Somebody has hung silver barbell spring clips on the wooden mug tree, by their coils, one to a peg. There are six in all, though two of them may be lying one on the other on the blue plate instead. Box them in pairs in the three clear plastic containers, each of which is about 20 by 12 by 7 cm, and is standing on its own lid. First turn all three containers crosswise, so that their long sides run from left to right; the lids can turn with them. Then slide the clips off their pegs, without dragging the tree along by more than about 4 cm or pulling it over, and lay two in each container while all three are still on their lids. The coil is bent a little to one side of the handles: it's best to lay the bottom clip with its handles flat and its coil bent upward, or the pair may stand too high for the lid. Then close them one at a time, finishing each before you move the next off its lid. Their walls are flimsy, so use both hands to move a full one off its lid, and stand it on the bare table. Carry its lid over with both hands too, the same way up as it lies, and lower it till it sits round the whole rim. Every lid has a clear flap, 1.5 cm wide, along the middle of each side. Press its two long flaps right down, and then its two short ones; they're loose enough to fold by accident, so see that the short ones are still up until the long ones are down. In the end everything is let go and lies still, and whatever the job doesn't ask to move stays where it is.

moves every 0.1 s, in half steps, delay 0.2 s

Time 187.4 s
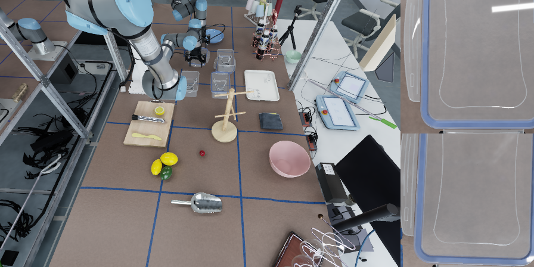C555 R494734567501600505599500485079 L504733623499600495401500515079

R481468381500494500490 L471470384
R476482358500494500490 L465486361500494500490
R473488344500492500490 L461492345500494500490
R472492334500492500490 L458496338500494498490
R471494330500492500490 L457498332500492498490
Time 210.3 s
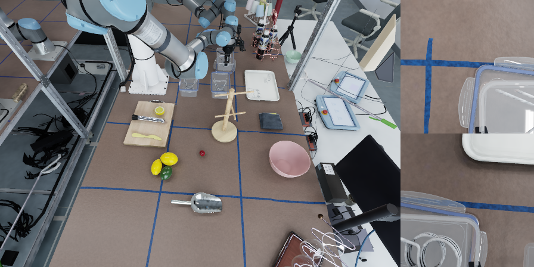C555 R547731568500600505497505400003 L549731615500600495497495400003

R334490512 L340488511
R324494513500504500497 L330492513500504500497
R318498514 L326494513
R338506512 L346502511
R358514509 L366510509
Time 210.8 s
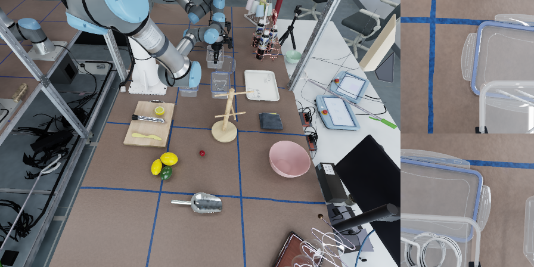C555 R527729570500600505495505400003 L529729617499600495496495400003

R398530505 L404524504
R430542504 L434538503
R458546503 L462542500
R478546500 L480542500
R488534499502500500520 L490532499498502500520
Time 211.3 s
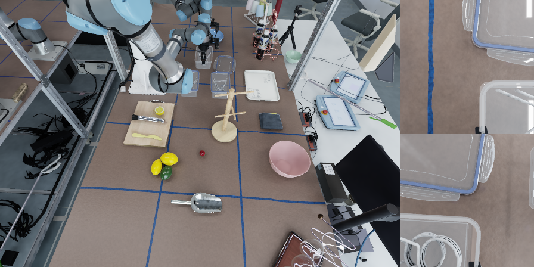C555 R507733571500600505494505400003 L510733618499600496495496400003

R494522499502500500520 L496520498498502500520
R496512500502500500520 L500510498498502500520
R498506500500500500520 L500504498498500500520
R500506498500500500509 L500502500500500500506
R500504498
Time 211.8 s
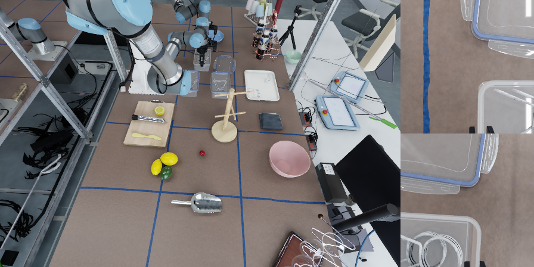C555 R506736572500600505494505400018 L509736618499600495494495400020

hold
hold
hold
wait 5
R500486500 L500482498
R500472500 L500468498
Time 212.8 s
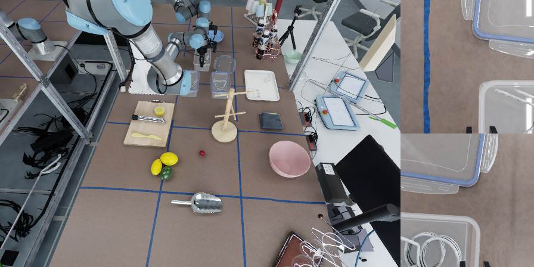C555 R505737571500600505494505400023 L509737618499600495494495400023

R502452500 L504452500500502500500
R506438499500498500500 L510440501500504500500
R520446498500492500500 L526452503500516500500
R532458497500484500500 L543466503500524498500
R553478492500466498518 L573484504500546498524
R573492490500452496518 L597496505500566496524
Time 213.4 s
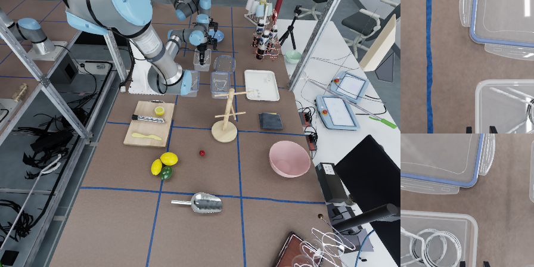C555 R506731571500600505496505400023 L511730618499600495491495401023

R597502483500430496540 L617508507500588496540
R613508482499412494540 L632512508500606496540
R621510481501398494540 L634514508499618494540
R621512481501388494540 L634514508499626494540
R617512481501382494535 L627512506499630494527
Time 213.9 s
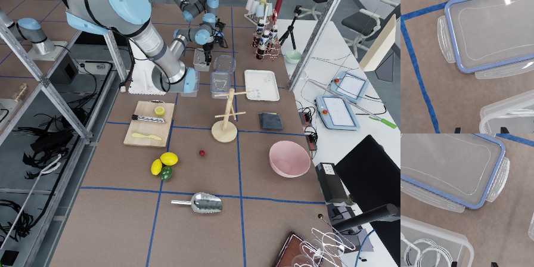C555 R519731569500600505529504404052 L526730619499600495451495413060

R613510482499380494525 L621512507499630494524
R605510483499380492516 L613510506499630494511
R599508483499382492509 L609510506499630494500
R587508484499392494500 L595510506497620494500
R575506488499402494500 L585508505497610494500
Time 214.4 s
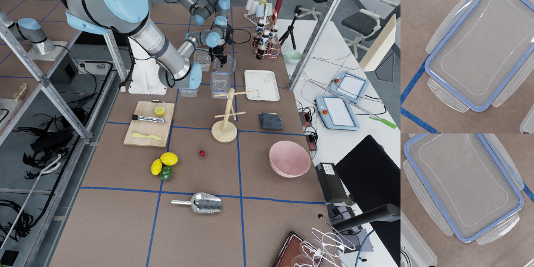C555 R535733566500600505579503439088 L544732619499600495407497463087

R559504490500424496500 L567506503498588496500
R546502493500440496500 L551504503500568496500
R530500497500462498500 L534502502500544498500
R520498498502478498500 L520502502500526498500
R512496501502488500500 L512500503500514500500
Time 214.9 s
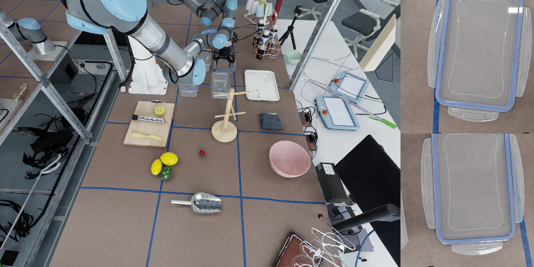C555 R544734564501600505598500478088 L555733620499600495401500511087

R508496501 L506500501500508500500
R506496501 L504500502
R504498502 L504500502
R504496502 L502500504
R502498502
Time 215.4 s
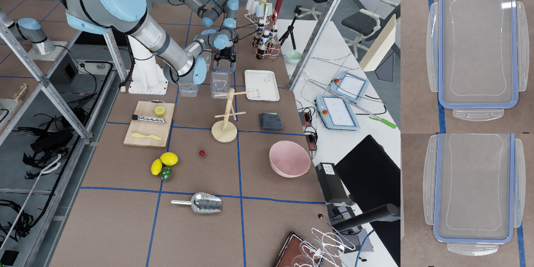C555 R545734564500600505599501483088 L556733620499600495402500517087

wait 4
R500516498 L498518500
R500532498 L498532500
R500556498 L496558498
R498578500 L494580497500498500500
R496590502 L496590496
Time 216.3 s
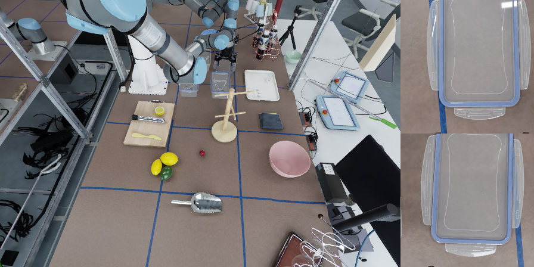C555 R546735564501600505599500483088 L556734620499600495401500517087

R496594502 L497594494
R496580500 L498580496
R494566501 L498566496
R494548501 L498546496
R494534503 L498532496
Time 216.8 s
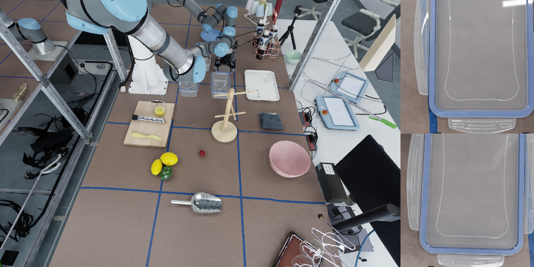C555 R546748564501600505598500483088 L556748621499600495401500516087

R494522503 L497520494
R496512502 L497512494
R496506502500498500492 L497506494500502500492
R496504502500498500492 L497504494500502500492
R496502502500498500483 L500502496500500500482
